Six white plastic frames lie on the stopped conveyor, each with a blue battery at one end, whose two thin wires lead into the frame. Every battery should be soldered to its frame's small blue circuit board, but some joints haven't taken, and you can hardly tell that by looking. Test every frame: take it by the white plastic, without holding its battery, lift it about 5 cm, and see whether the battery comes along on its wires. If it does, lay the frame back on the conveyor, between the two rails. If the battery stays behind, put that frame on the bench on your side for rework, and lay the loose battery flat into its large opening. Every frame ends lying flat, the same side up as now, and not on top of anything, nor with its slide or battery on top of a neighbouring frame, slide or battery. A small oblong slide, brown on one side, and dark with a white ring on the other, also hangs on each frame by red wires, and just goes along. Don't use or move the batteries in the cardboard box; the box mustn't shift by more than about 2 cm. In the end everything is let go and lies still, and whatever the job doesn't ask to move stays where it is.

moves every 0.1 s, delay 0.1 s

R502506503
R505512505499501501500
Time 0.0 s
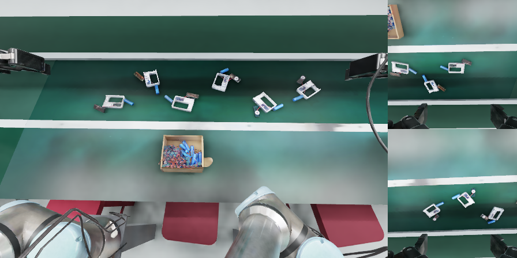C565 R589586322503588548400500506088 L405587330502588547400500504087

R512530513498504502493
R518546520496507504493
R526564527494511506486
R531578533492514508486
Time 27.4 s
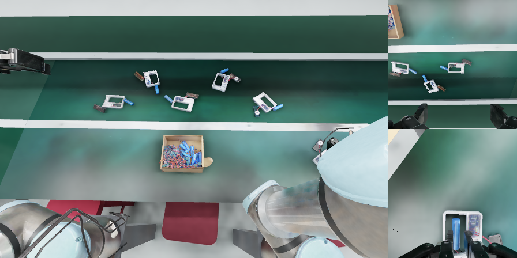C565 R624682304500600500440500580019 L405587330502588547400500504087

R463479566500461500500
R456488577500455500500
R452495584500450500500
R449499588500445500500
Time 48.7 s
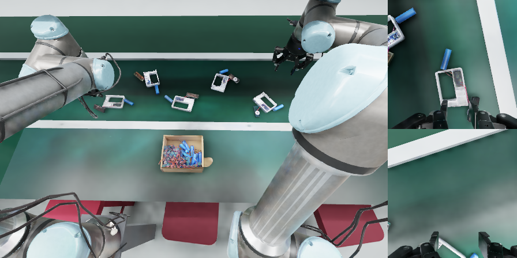C565 R589664393500600500595500467060 L402671375500600504484504401030

L499528526495486500494
L499518517497491500500
L500511510498495500500
L500506505
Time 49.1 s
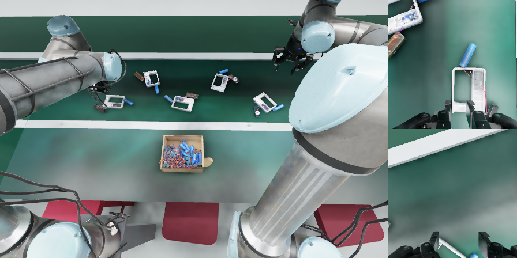C565 R589664393500600500595500467060 L402677381500600500496500400025

L500503503
L500502501
hold
hold
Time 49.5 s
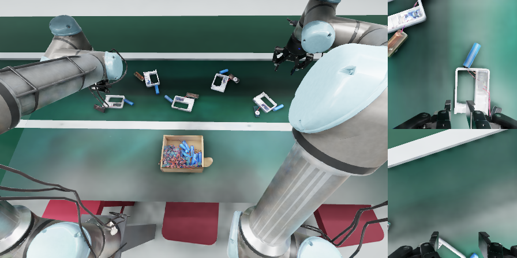C565 R589664393500600500595500467060 L402678382500600500497500400025

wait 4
L503504500
L507508500500501500500
L510521501500502500500
L513532501501504500500
L511535501501503500500
L508535501
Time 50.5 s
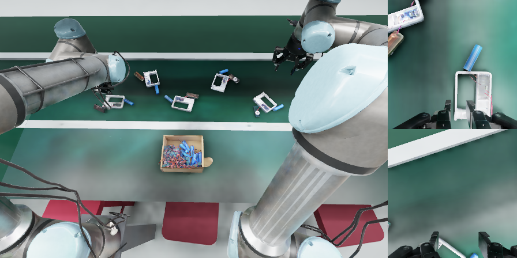C565 R589664393500600500595500467060 L404683382500600499496499400025

L505529501501502500495
L502524500500501500495
L501516500500501500475
L501509500500501500475
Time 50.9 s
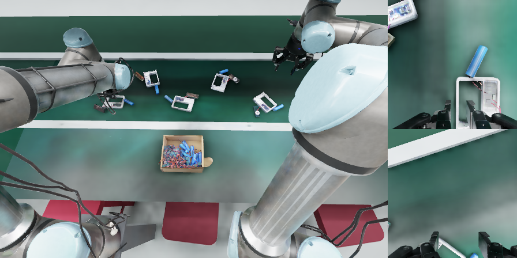C565 R589664393500600500595500467060 L405690382500600500494500400022

L501504501500501500478
L501501501501500500480
L501494501501500500489
L501488501
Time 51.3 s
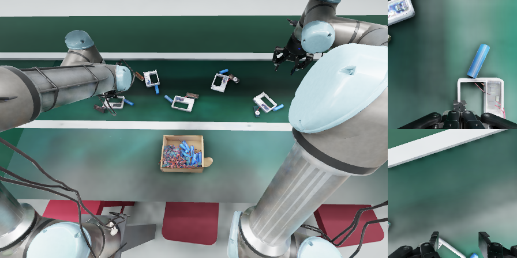C565 R589664393500600500595500467060 L405691382500600499494499400002

L501474501
L500460500
L500460500
L500463500
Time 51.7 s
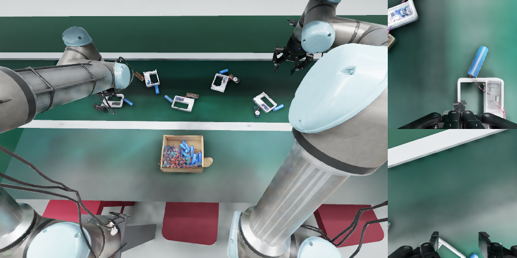C565 R589664393500600500595500467060 L405685382500600500494500400002

L500473500
L500480501
L500487501
L500492501
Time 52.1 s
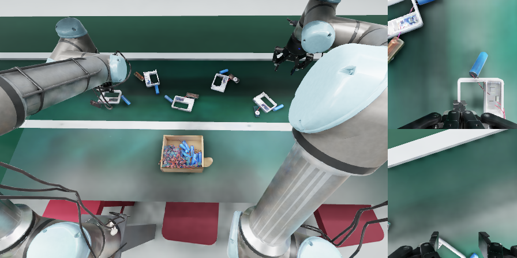C565 R589664393500600500595500467060 L405679382500600500494500400002

L500495501
L500497501
L500498501
L500499500
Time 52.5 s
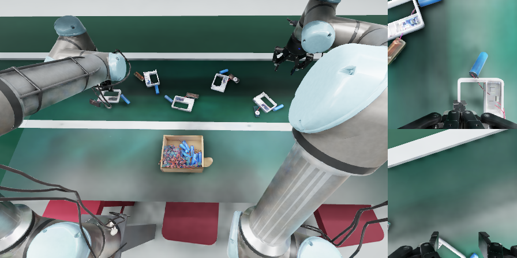C565 R589664393500600500595500467060 L405678382500600500494500400002

L500499500
hold
hold
hold
